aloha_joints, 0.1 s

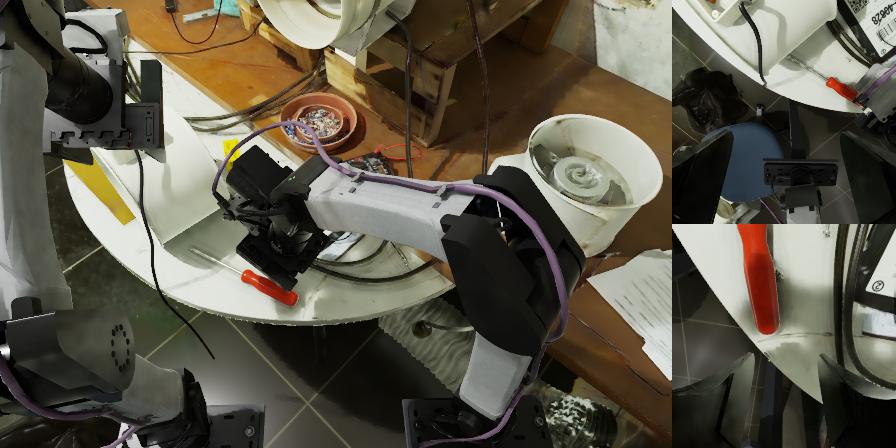R joints 50 100 71 -43 -1 -5, 228 59 49, 19 25 -95, 82 -58 1, 53. L joints 11 84 109 -86 5 9, 273 253 288, 49 1 -87, 0 -100 0, 87. Camera -118 5 697, 56 -2 -83, -3 -100 0
[0.192, 1.467, 1.911, -1.505, 0.086, 0.162, 1.00, 0.869, 1.741, 1.243, -0.751, -0.016, -0.086, 0.61]

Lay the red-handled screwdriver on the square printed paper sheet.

[0.192, 1.467, 1.911, -1.505, 0.086, 0.162, 1.00, 0.897, 1.789, 1.285, -0.731, -0.035, -0.114, 0.60]
